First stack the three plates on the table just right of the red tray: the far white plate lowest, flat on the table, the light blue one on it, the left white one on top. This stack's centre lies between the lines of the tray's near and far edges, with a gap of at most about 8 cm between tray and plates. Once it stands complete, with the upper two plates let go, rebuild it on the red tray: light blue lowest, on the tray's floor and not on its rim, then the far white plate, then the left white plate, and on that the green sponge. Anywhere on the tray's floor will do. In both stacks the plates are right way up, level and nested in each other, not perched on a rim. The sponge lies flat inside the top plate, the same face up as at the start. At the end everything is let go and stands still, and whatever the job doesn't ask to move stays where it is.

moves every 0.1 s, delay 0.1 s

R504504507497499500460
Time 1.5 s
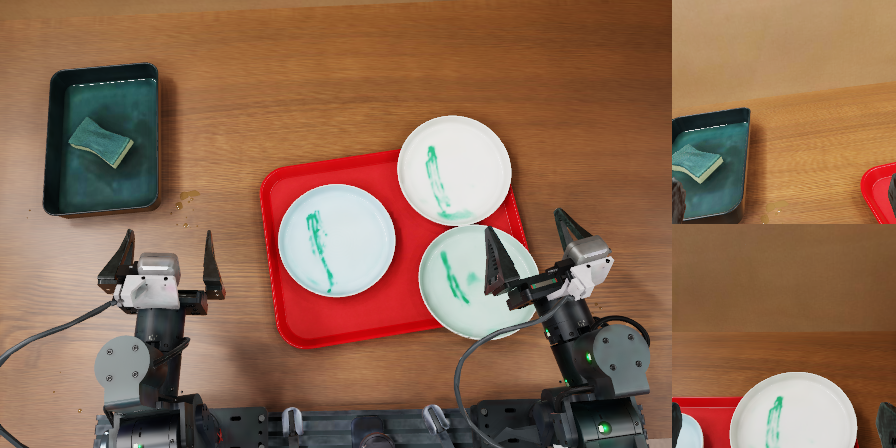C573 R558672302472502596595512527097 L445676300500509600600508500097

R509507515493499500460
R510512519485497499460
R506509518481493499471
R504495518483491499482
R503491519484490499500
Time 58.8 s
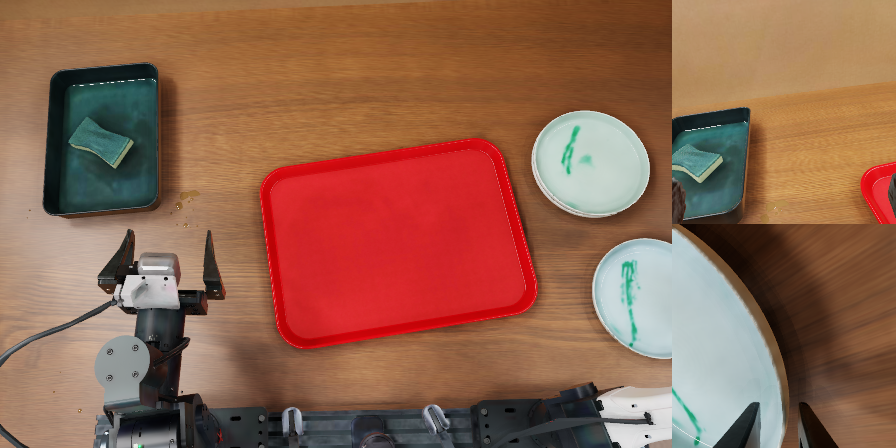C573 R639716273466592520578540453020 L445676300500509600600508500097

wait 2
R508488502501500496500
R514478504502500493500
R513467504502500493500
R512458503502501493500
R508441503502506493500
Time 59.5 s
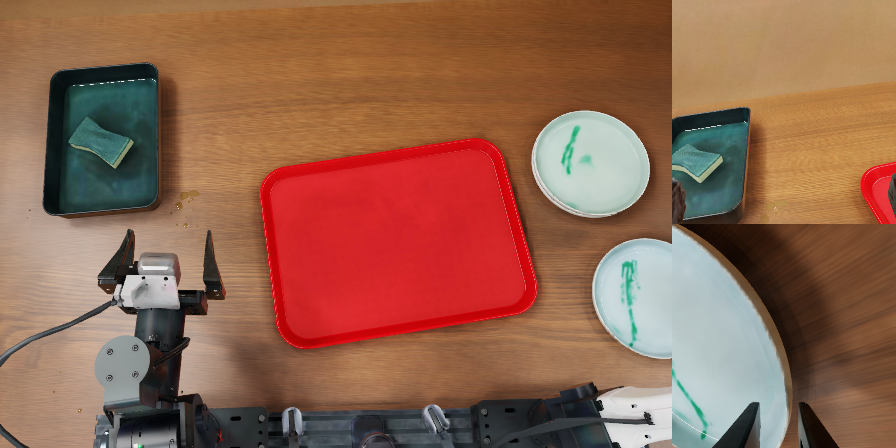C573 R639712274465592521578540453020 L445676300500509600600508500097

R507429503503511493500
R501437514503515493500
R495451525503517494500
R487465528502517498500
R482477533501517501500
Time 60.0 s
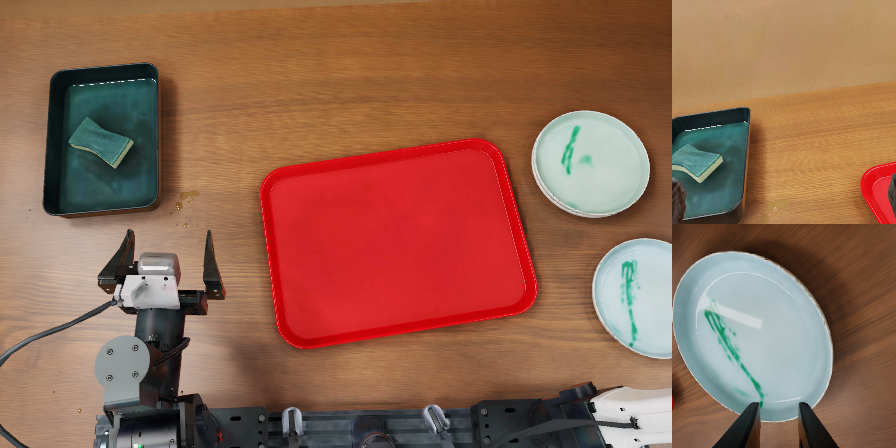C573 R638694278472592526573538444020 L445676300500509600600508500097

R480486534501517501500
R476493536501517502500
R481495526500515502500
R481494525500516503500
R481495528500517502500
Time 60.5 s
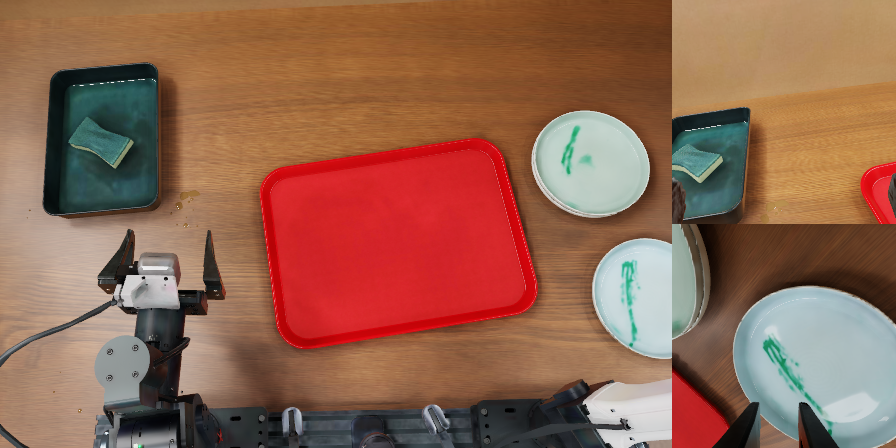C573 R630692292473592530562540433020 L445676300500509600600508500097

R477496534500517501500
R482494525500514501500
R483495524500516501500
R484497527501517500500
R479498532500518500500
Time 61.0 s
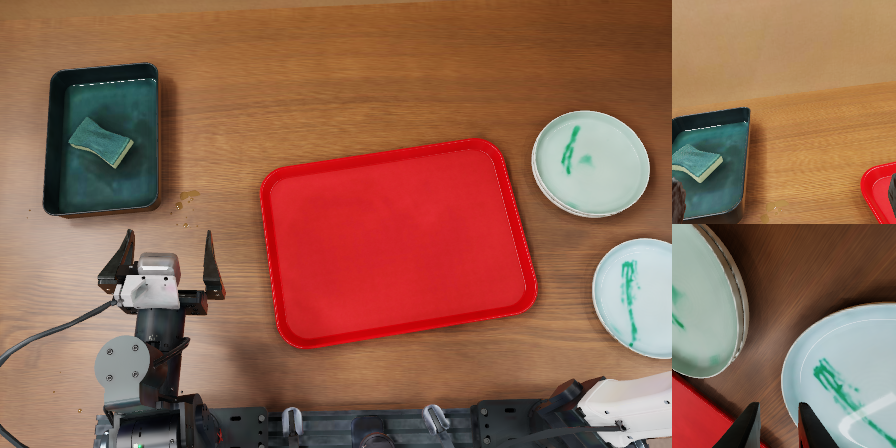C573 R622695305477591533551540424020 L445676300500509600600508500097

R484496521499515501500
R490503513499513500500
R496509508500510498500
R495512507499508498500
R495510505499506498500
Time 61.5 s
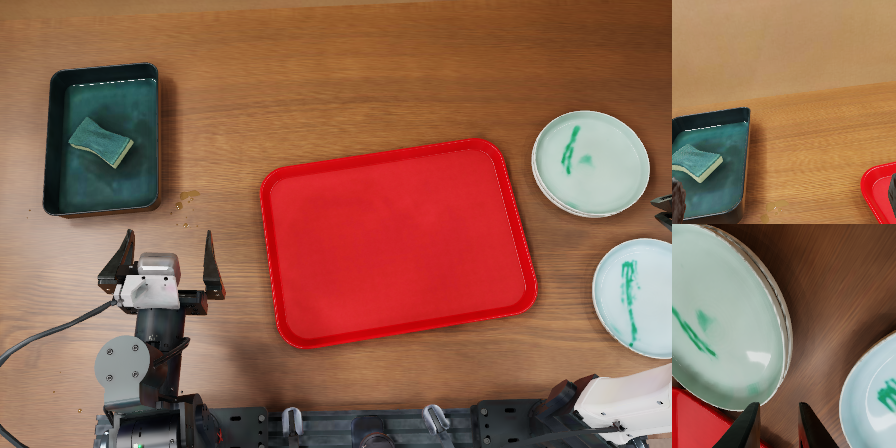C573 R616699315479591537540542419020 L445676300500509600600508500097

R498509504499505498500
R499509501498504498500
R500509500498503498500
R500510499498502498500
R501510499497502498500
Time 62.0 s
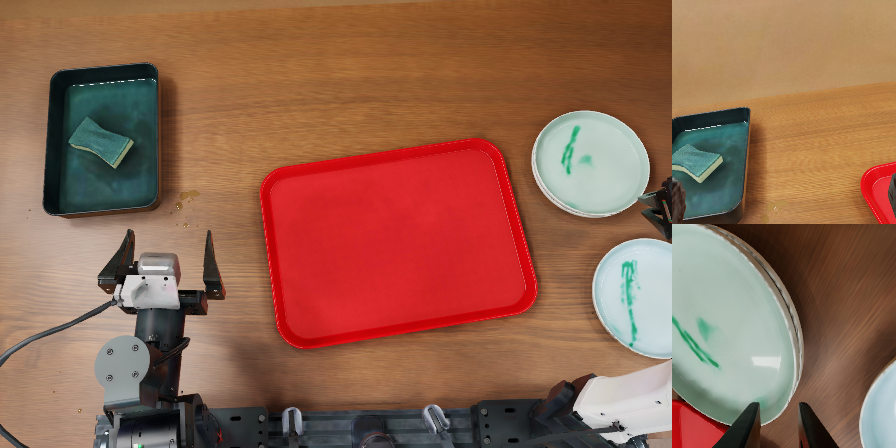C573 R613703317481590538537543418020 L445676300500509600600508500097

R501510499497502498500
R501510500498501497500
R502508498498501498500
R502505497498501498500
R503503497498501498500
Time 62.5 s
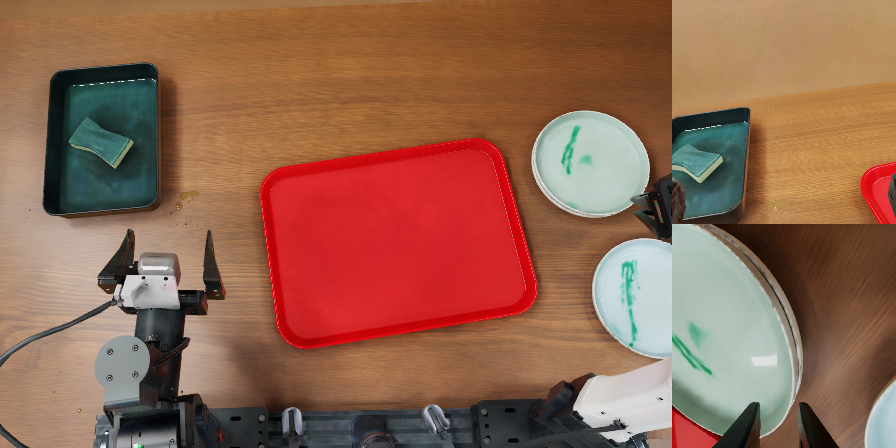C573 R613706318481591538537542417020 L445676300500509600600508500097

R503502497498501497500
R503501498499501497500
R503501497499501497500
R503501498499501498500
R504500498499501497500
R504500498499501497500
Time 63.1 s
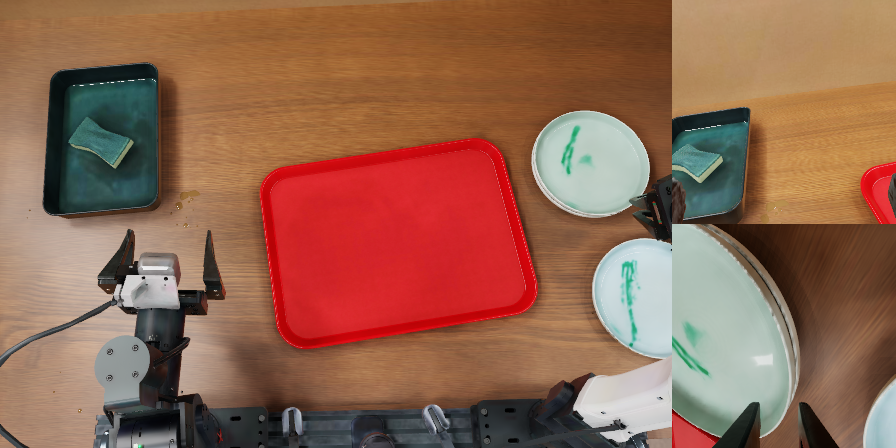C573 R612706318481591537536542417020 L445676300500509600600508500097

R504500498499501497500
R502506500499501497500
R501511501499501497500
R500511499498501498500
R499512498497501499500
R501511499498501498500
R501511500498501498500
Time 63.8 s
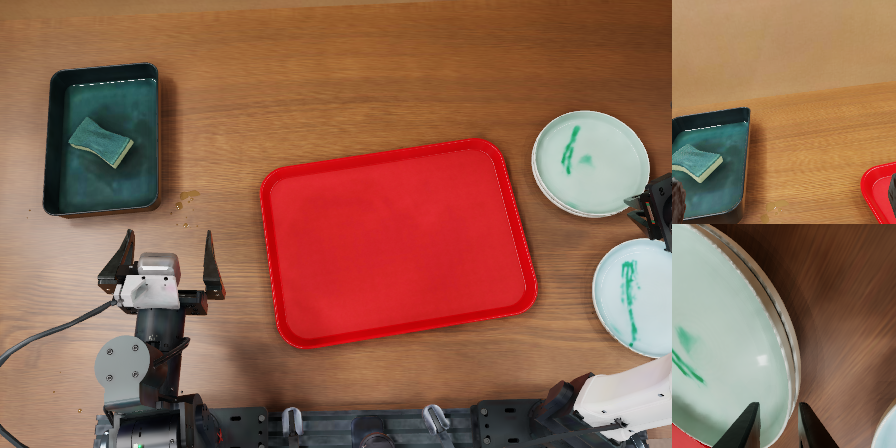C573 R612709319481591538537542417020 L445676300500509600600508500097

R500510499498501498500
R501509499498501498500
R501509499498501497500
R501510499498501497500
R501508498498501498500
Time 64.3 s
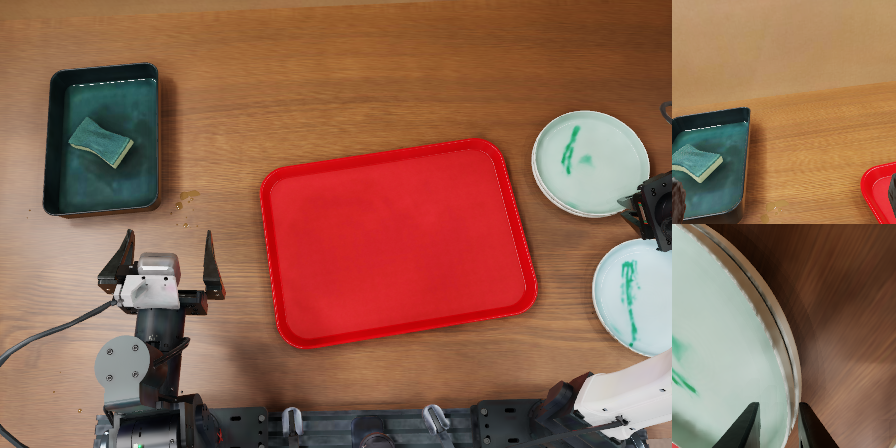C573 R611713320481591538537542417020 L445676300500509600600508500097

R502505497498501498500
R503503497498501498500
R504502498498501497500
R504502498499501497500
R504501498499501497500
R503501498498501497500
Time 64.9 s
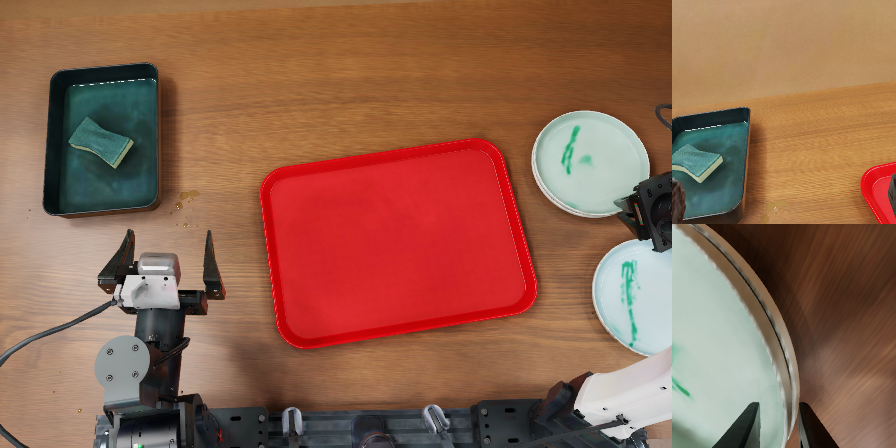C573 R610714320481591538537542417020 L445676300500509600600508500097

R503501497498501497500
R504501497498501497500
R504501497
R504501498
R503501498499501498479
R504501498499501498479
R504501498499501498495
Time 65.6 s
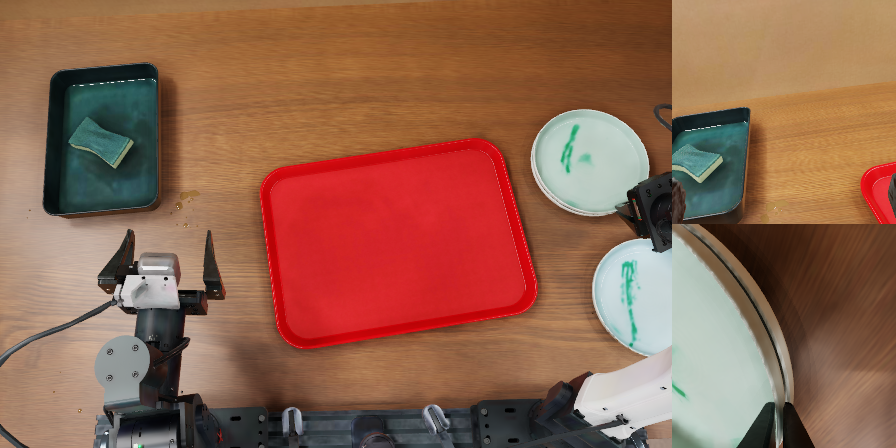C573 R610714320481591537537542417003 L445676300500509600600508500097

R503500498
R503500498
R503500498
R503500498
R503500498
R503500498
R503500498
R502500499
R502500499
R502500499
R502500499
R502500499
R502500499
R502500499
R502499499
R502499499
R502499499
R502499499
R502499499
R502499499
R502500499
R502500499
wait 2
R505486505502500497498
R508473510505500495498
R507463510505500496498
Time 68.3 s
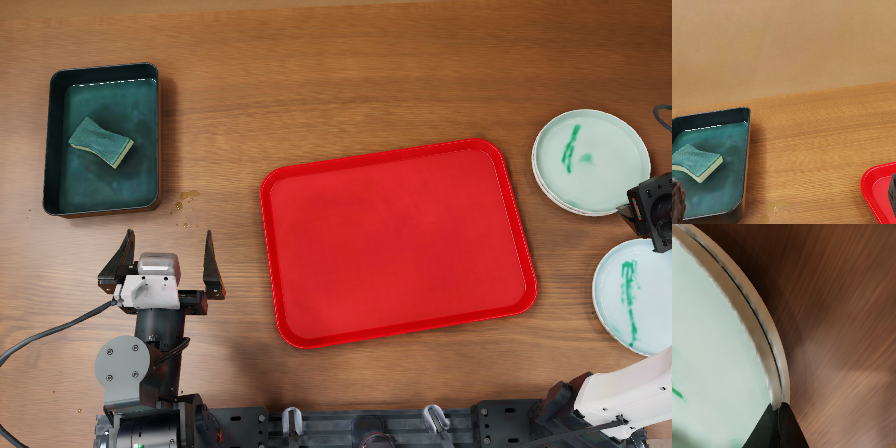C573 R611714319483592536537540416002 L445676300500509600600508500097

R505454512507499498498
R500438512508496499498
R495427510508493499498
R484441505509490499498
R474461500510488499498
